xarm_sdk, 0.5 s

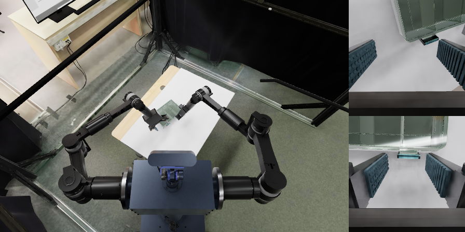R 581 -57 43, 22 21 -95, 70 -71 0, 49. L 486 74 64, 10 -32 -94, 46 -82 34, 77. Camera -182 -7 1366, 50 0 -87, 0 -100 0
right.set_servo_cartesian([581.5, -57.1, 42.5, 180.0, -17.8, 44.7])
right.set_gripper_position(493)
left.set_servo_cartesian([485.9, 74.0, 64.1, 160.4, 3.7, 28.2])
left.set_gripper_position(771)

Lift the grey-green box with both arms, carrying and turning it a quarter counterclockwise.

right.set_servo_cartesian([583.1, -61.2, 39.4, 180.2, -23.1, 47.0])
right.set_gripper_position(761)
left.set_servo_cartesian([487.0, 66.7, 63.3, 162.2, 3.9, 27.9])
left.set_gripper_position(782)
